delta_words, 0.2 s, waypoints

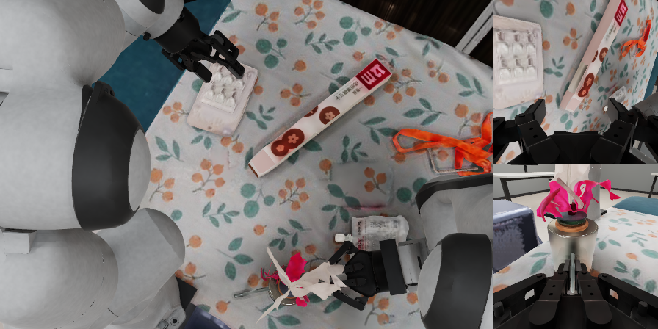R 133 1047 71, -93 34 -14, -15 0 99, 5. L -44 922 432, 59 76 -29, 74 -64 -20, 75. Camera 1091, 0 96 27, 100 0 0

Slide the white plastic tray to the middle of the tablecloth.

R right 0 close 5 L left 32 down 62 away 35 tipaway 4 close 1
